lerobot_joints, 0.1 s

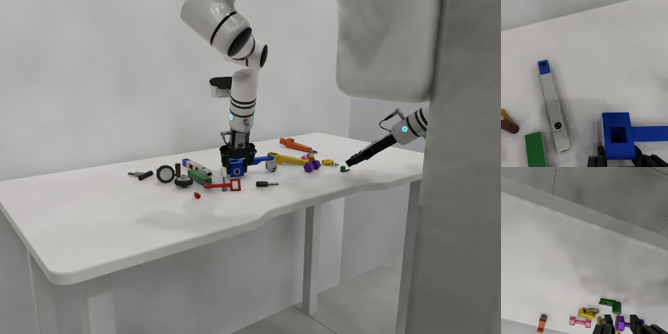R joints -56 117 -127 -91 -28 -11 193, 220 -190 38, 80 14 -58, -26 95 -14, 26. L joints -35 -111 132 77 -25 -53 -32, 393 66 26, 40 -24 -88, -45 -89 4, 36. Camera -465 763 318, 73 -63 -26, -65 -76 0
{"right_j1.pos": -56.4, "right_j2.pos": 117.4, "right_j3.pos": -126.6, "right_j4.pos": -90.6, "right_j5.pos": -28.0, "right_j6.pos": -10.7, "right_j7.pos": 192.9, "right_grip.pos": 42, "left_j1.pos": -34.5, "left_j2.pos": -111.0, "left_j3.pos": 132.3, "left_j4.pos": 76.7, "left_j5.pos": -25.5, "left_j6.pos": -53.3, "left_j7.pos": -31.5, "left_grip.pos": 59}

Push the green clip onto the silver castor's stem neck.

{"right_j1.pos": -45.5, "right_j2.pos": 104.8, "right_j3.pos": -130.6, "right_j4.pos": -96.1, "right_j5.pos": -24.9, "right_j6.pos": -1.9, "right_j7.pos": 199.6, "right_grip.pos": 42, "left_j1.pos": -34.5, "left_j2.pos": -111.0, "left_j3.pos": 132.3, "left_j4.pos": 76.7, "left_j5.pos": -25.5, "left_j6.pos": -53.3, "left_j7.pos": -31.5, "left_grip.pos": 0}
